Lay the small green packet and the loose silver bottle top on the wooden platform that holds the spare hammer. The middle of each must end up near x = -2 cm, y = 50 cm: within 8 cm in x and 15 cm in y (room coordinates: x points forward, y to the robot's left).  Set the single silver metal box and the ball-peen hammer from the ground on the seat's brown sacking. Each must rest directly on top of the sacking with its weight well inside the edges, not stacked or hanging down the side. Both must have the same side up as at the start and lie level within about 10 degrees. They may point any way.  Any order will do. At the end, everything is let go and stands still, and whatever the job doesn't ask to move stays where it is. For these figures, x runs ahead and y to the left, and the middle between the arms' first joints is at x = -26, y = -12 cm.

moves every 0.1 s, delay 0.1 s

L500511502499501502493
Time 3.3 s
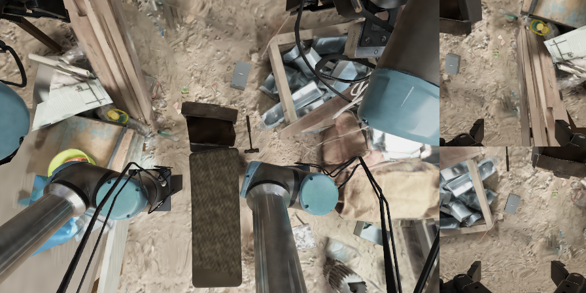C584 R547584322497587550400499497088 L417588320497589546400498497087

L501523504497503503493
L502544509494505507493
L503561513492508509490
L504579517489510512500
L504592519487512513500
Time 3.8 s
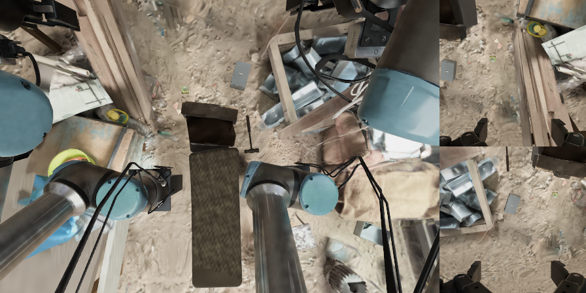C584 R547584322497587550400499497088 L417596322495590542400494501080

L505600521486513514500
L505605521485514515500
L505607522484514515500
L505608522483514514500
L505609522483515514500
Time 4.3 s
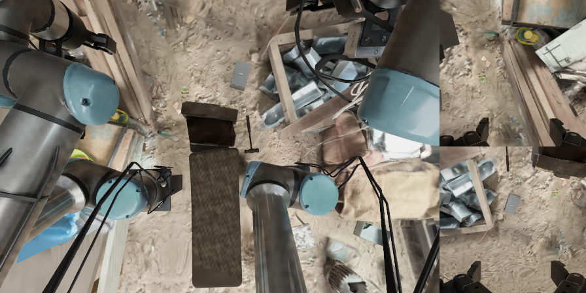C584 R547584322497587550400499497088 L419626328486594530403481516077

L505609521483515513500
L505609521482515513500
L505609521482515512500
L505609521482515512500
L505610521482515511500
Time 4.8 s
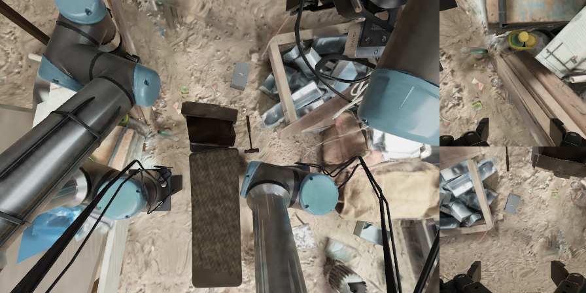C584 R547584322497587550400499497088 L421658335476596516410472535077

L505610521481515511500
L505610521481515510500
L505609522481514510500
L505609521481514509500
L504609521480514509500
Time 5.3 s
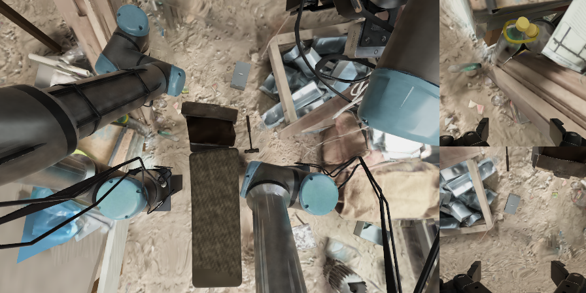C584 R547584322497587550400499497088 L422691342467594501420471553077

L504610521480514508500
L503610521480514508500
L502610520480513507500
L502610520480513507500
L501611519480513506500
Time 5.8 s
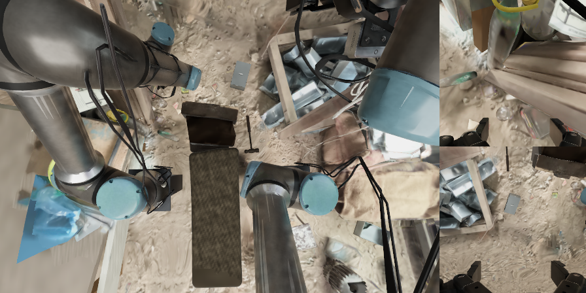C584 R547584322497587550400499497088 L423723348458590487431478569077

L500611518479513506500
L499611518479512505500
L497607515480511504500
L495604513482510504500
L491594508485508503500
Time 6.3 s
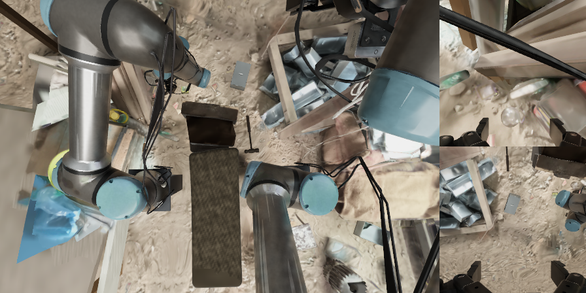C584 R547584322497587550400499497088 L424756354451583475442490581077

L489586505487507503500
L487571500491505502500
L486560497493503501500
L489541497496502501500
L492526497
